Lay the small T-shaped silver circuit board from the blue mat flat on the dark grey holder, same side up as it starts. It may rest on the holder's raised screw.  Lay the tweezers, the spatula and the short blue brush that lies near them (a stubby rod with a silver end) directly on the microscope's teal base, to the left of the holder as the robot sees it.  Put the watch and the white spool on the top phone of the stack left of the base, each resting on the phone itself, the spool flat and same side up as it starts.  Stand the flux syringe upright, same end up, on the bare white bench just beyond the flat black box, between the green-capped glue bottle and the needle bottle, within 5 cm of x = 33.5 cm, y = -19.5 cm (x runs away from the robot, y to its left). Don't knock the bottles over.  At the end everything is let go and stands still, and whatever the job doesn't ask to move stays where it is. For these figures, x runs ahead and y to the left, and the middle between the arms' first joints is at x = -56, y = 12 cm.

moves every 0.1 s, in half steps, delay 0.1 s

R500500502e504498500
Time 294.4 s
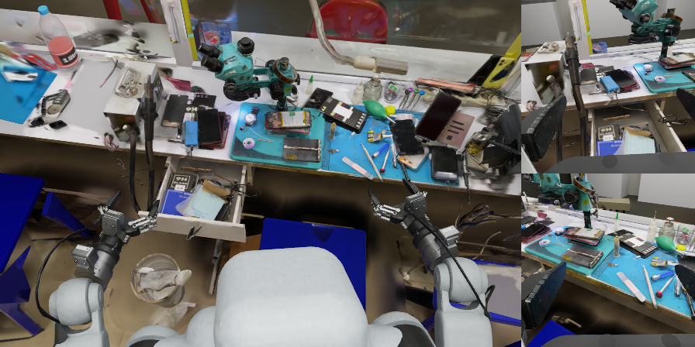C561 R580731370470527591595499532101e601740215 L421728361524525594597499476100e418742206

R504500506e514490501
R508498510502500496500e530480503
R515500515e546468506
R515500521500498496500e559456511
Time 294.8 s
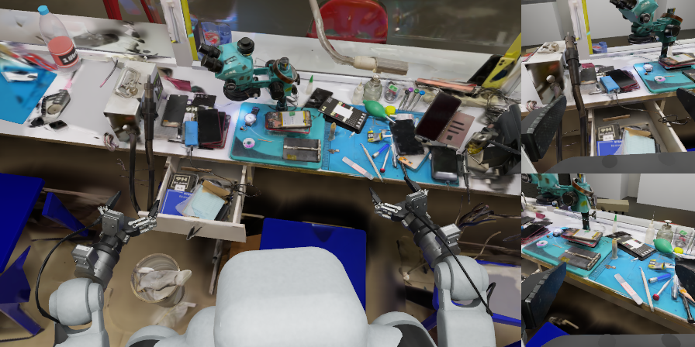C561 R582730372470526592595497531101e607736216 L421728361524525594597499476100e418742206

R519500527500498494500e569446519
R520498533502498494500e577434524
R520498539500500494500e582424534
R520502547498500494500e582416546
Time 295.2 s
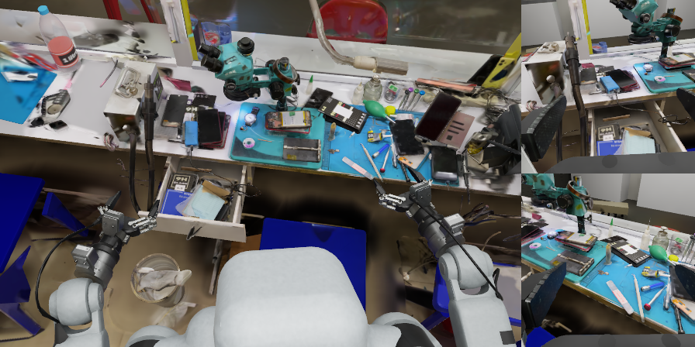C561 R586728379471526592594493532101e621723221 L421728361524525594597499476100e418742206

R517500553500500496500e581408558
R517504561500504496500e575402570
R511510568498504496500e568398585
R505512572496504498500e559398599
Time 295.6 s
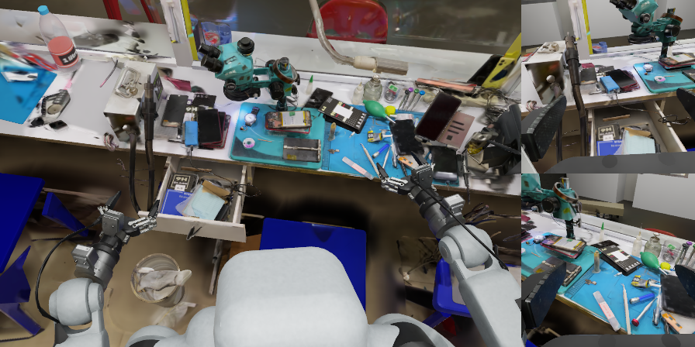C561 R588727392473526593595491531101e636704236 L421728361524525594597499476100e418742206

R504518578494508500500e547400612
R496522580494510500500e532404625
R488530581494510500500e516410633
R482538581494512500500e501420640
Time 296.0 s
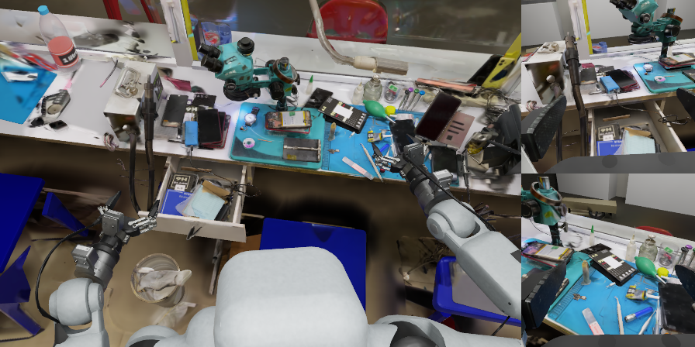C561 R587729409479528594597494524101e644685261 L421728361524525594597499476100e418742206

R476546579494514500500e485432645
R467552574492514502500e471442646
R463560568490514502500e457454642
R461564560492516500500e444468637
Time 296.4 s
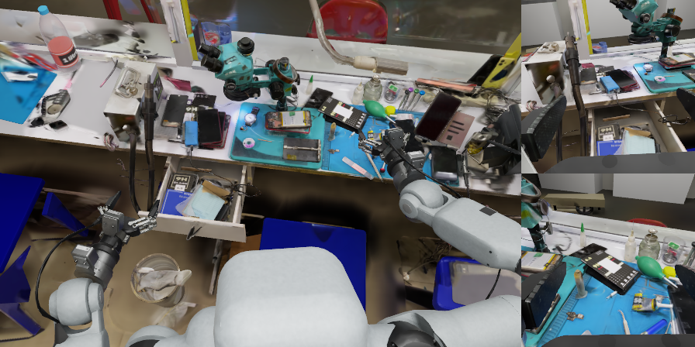C561 R581738425488532594599498513101e639672290 L421728361524525594597499476100e418742206

R456568548492516500500e436480629
R450572536492516500500e430492617
R449570528492516500500e425500608
R449568518492514500500e424506594
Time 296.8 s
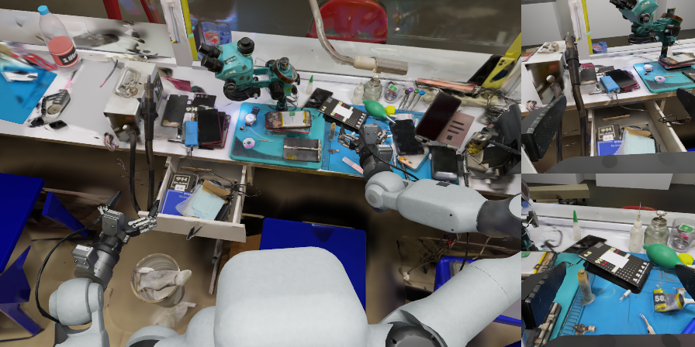C561 R573750432499536593600499502101e627669312 L421728361524525594597499476100e418742206

R453562512494514500500e428510580
R458560504494512500500e433514567
R460552500494510500500e440514553
R470540497496510500500e452512540
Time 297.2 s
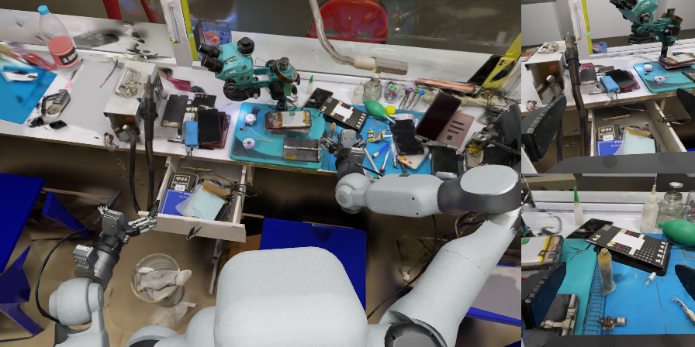C561 R562763434508541591600500491101e612671328 L421728361524525594597499476100e418742206

R478528497498506500500e465510528
R486516499e481506515
R498508500e492502506
R502504500
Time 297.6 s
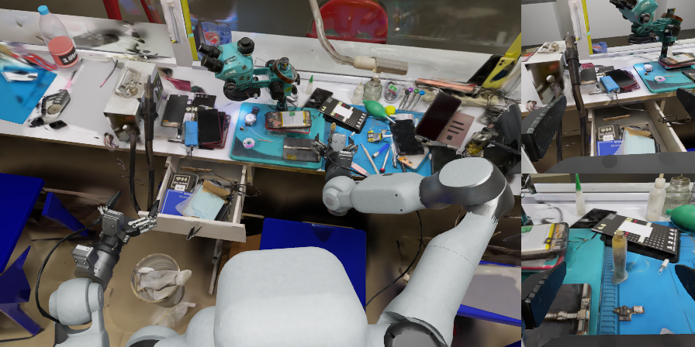C561 R559767434510542590599500488101e607672333 L421728361524525594597499476100e418742206

hold
hold
hold
R503508518498502500460
R504518536498502500460
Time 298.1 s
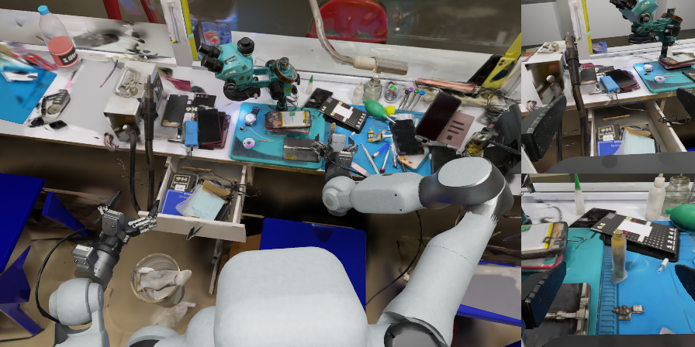C561 R559768434511542590599500488096e606673333 L421728361524525594597499476100e418742206

R502516544500502500460
R506518544500502500468e498538504
R506516540500500500480e502538500
R510516534500502502490
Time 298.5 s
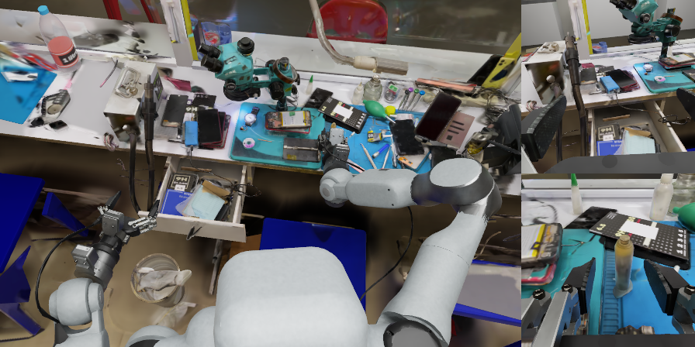C561 R559772443511543590599500487042e604678335 L421728361524525594597499476100e418742206

R507508520500502500460
R500502508500500500460
R498500500500498500472
R498500500500500500484
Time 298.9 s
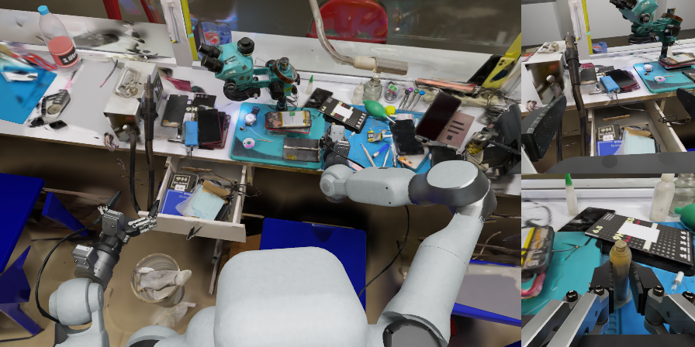C561 R560773446512543590599500487018e604680335 L421728361524525594597499476100e418742206

R500500500500500500484
R500500500500500500484
R500482500
R500462500
R500448502
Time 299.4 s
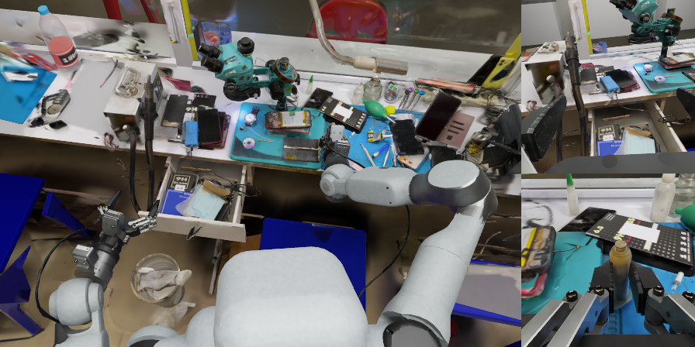C561 R560770446512543589599500487018e604678335 L421728361524525594597499476100e418742206

R500448502
R498468500
R500488500
Re506506496
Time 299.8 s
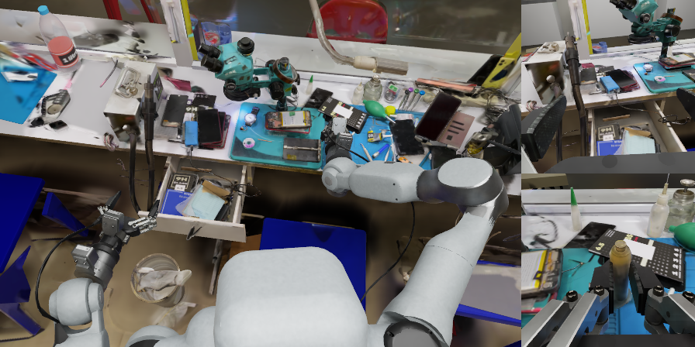C561 R560763446512543590599500487018e606675333 L421728361524525594597499476100e418742206

hold
hold
hold
R507498526
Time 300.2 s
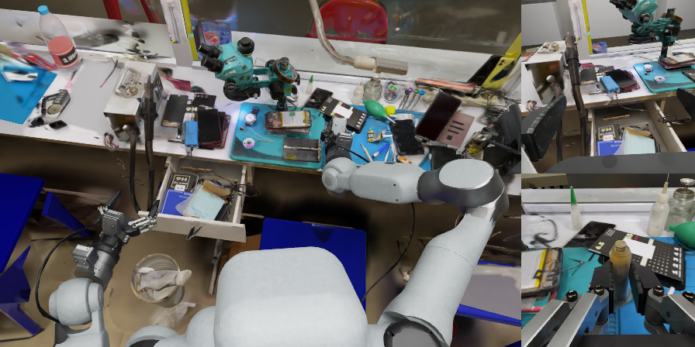C561 R560763446512543590599500487018e606676333 L421728361524525594597499476100e418742206

R514498549
R528496593
R538498622
R551492640
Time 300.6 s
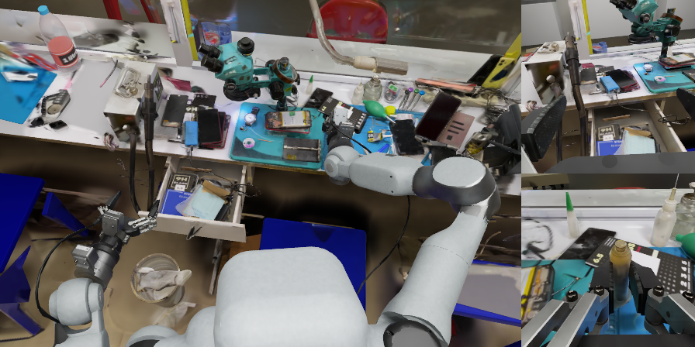C561 R564764462510544589599500488018e601679336 L421728361524525594597499476100e418742206

R553492644
R548498622
R547504600
R535530558
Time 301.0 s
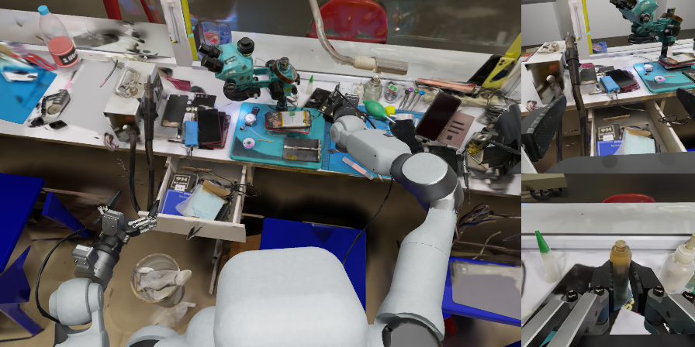C561 R570765486510544589599500488018e589688342 L421728361524525594597499476100e418742206

R523548527
R512550505
R506536500
R504516500
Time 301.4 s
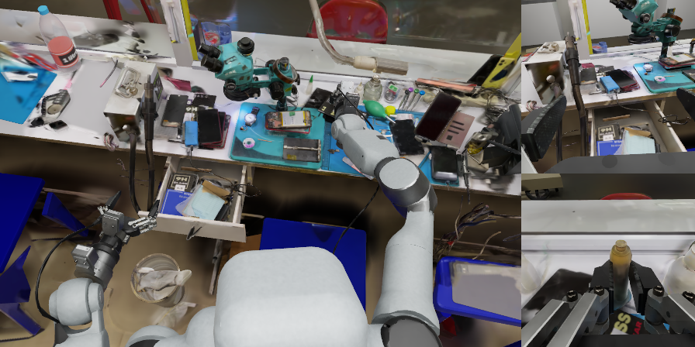C561 R573771490512542590599500487018e582696343 L421728361524525594597499476100e418742206

R500514498e492498502
R498512496e494496502
R498510496
R498510496
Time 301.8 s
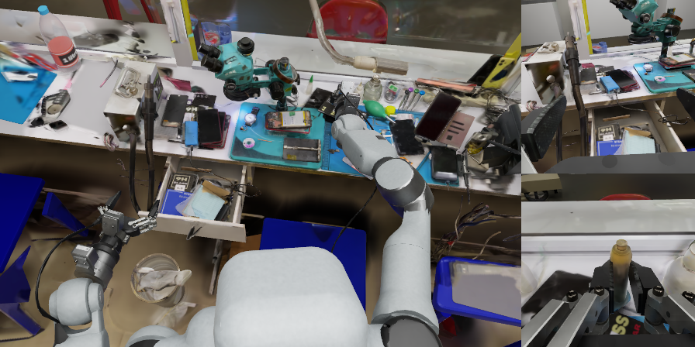C561 R573772490512542590599500486017e580697344 L421728361524525594597499476100e418742206

R498510496
R498510496
R498510496
hold
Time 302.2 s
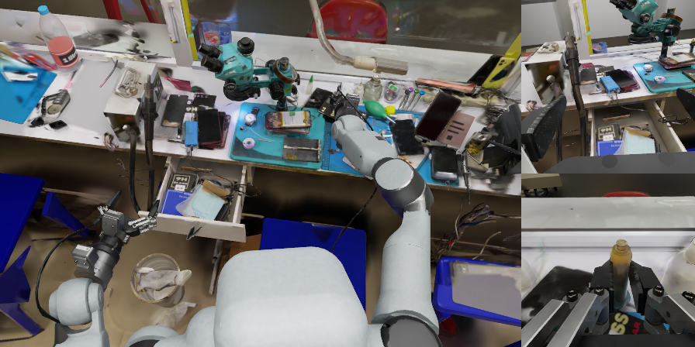C561 R573773490512543590599500487017e580697344 L421728361524525594597499476100e417742206

hold
hold
R500500500500498500515 L513508517
R500500500500498500515 L526518537498502500500
R499488478500500500512 L553532566494506500494e431498557
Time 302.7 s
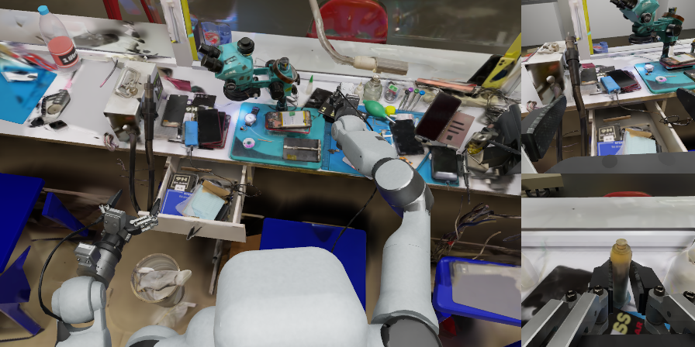C561 R572774490511543590599500488027e583695343 L424729364524525594597499476100e414743210

R500476458 L564544589492508500494e414498584
R490458424500496500500 L583554598492510502491
R479452395496494500500 L581554604492508502494
R480456373486486503500e598386451 L585552608492510500492e450512635
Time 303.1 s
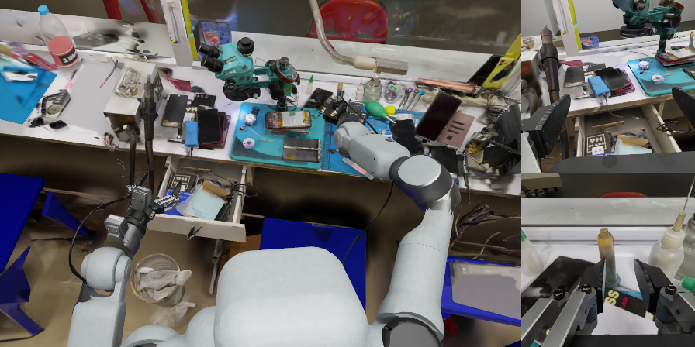C561 R574767475513544589599499487031e596683338 L437738383527530591596500472091e403745229

R482460365478478505500e597390435 L581552610492510500494e456504636
R499462362474478503506 L581556606492510504492
R499462362474476501506 L581556608492508502494
R496462370476476501506 L579554610492508502492
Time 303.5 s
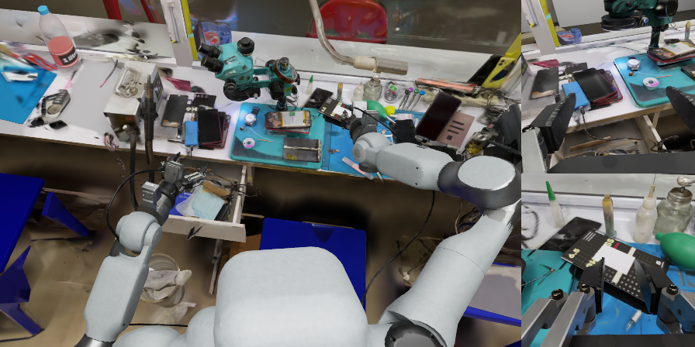C561 R573761447498560580600500502035e615665324 L454748405532535588594499466083e400748256

R500462378476480499500 L577554610492508502494e518498631
R500470408482484499500 L577554608492506502492e520486629
R497474438490488500500 L575556609490506504494
R500486468496494500500 L577558610490508504492
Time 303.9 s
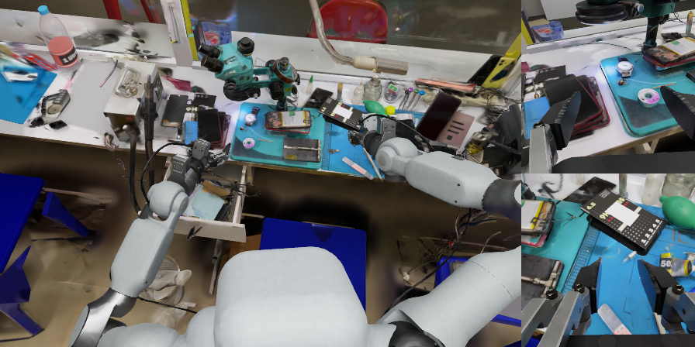C561 R574756427490571570599500514038e626657310 L470758427536540584592499461074e407749281

R500490492 L571558611492506504494
R498494502 L563562607492506504492
R500496502 L559566601492506504494e555460605
R502496502 L536554580492504504495e540460582
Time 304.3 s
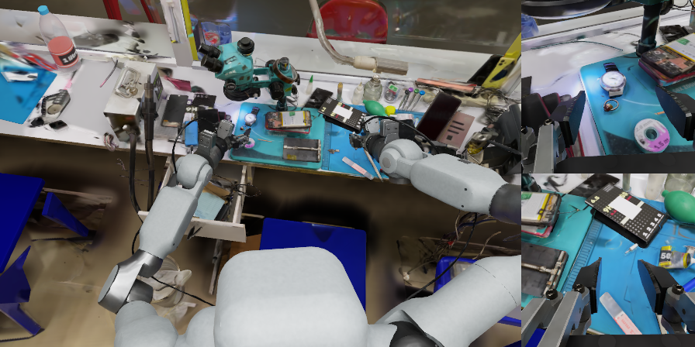C561 R574756426490571570599500515038e627656308 L485769448540544581590499456065e419746301

R502496502 L523542557494502504500
L506524532
L500514508
L496506500
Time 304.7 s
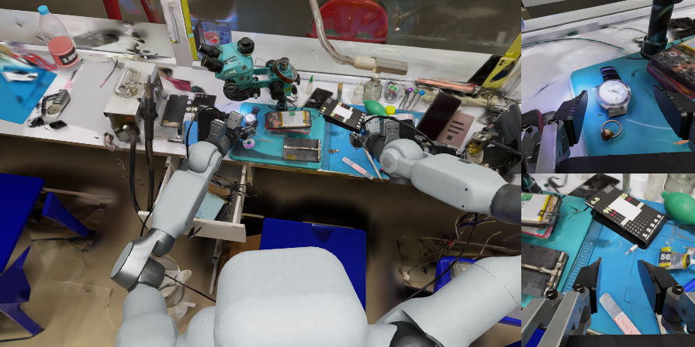C561 R574755426490571570599500515038e627656307 L488774455540547579590499455063e424741310

hold
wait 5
L498512510500492500500
L499522520498484500500
L507524518498488498500
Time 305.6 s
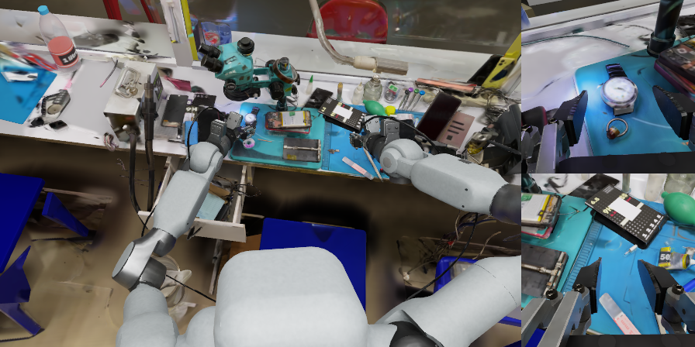C561 R574755426490571570599500515038e627656307 L487776457535547581592500461063e426742311

L507522516500494498500
L499520516e503486516
L503516516e499482520
L500510510500500502460
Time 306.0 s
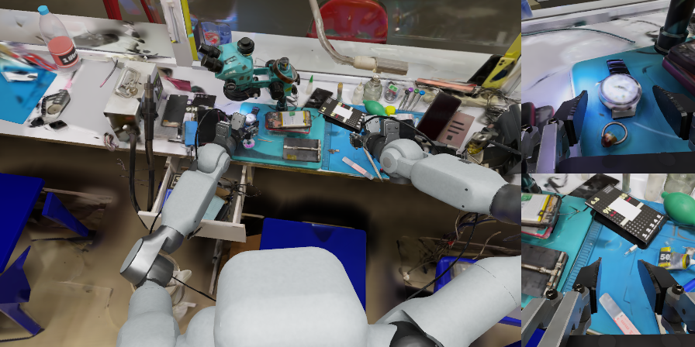C561 R574755426490571570599500515038e627656307 L489780460533547582593499463063e429741313

L500504504498500502460
L504498500500500500460
L504498500500500500460
L504498500500500500460
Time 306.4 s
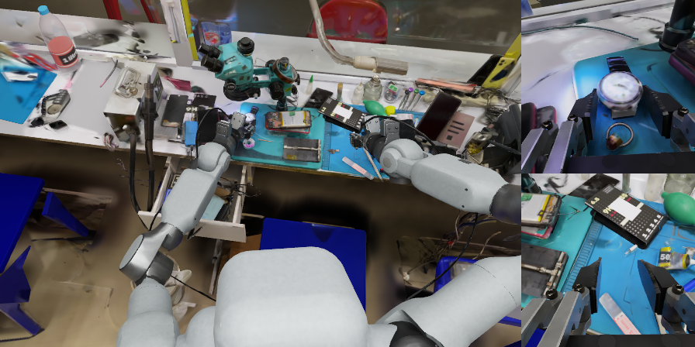C561 R574755426490571570599500515038e627656307 L488781461533548582593500463044e429740314

L506498500500500498460
L504470500
L502442500
L502446504
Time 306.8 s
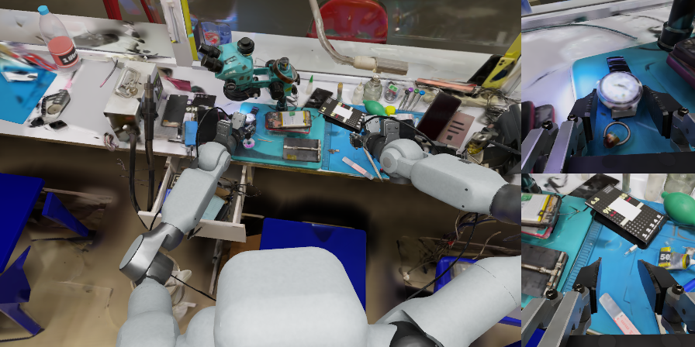C561 R574755426490571570599500515038e627656307 L488778460532549581593499463044e429740314

L504464506
L502488502
L502492500
L502492500
